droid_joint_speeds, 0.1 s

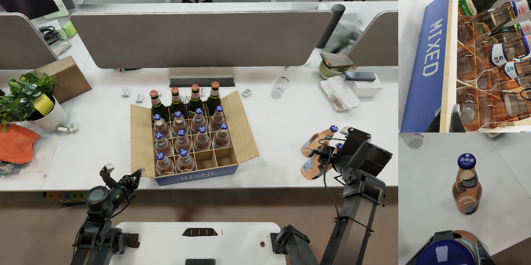R joints -33 60 64 -47 -9 -6, 271 -448 252, 67 -27 -69, -38 -92 -1, 41. L joints -6 19 14 -15 17 -55, 234 226 154, 84 -40 -37, 9 -56 82, 4. Camera -8 2 896, 48 0 -87, 0 -100 0

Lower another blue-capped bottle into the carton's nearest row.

[0.38, -0.23, 0.08, -0.34, 0.07, 0.05, 1.00, 0.00, 0.00, 0.00, 0.00, 0.00, 0.00, 1.00]
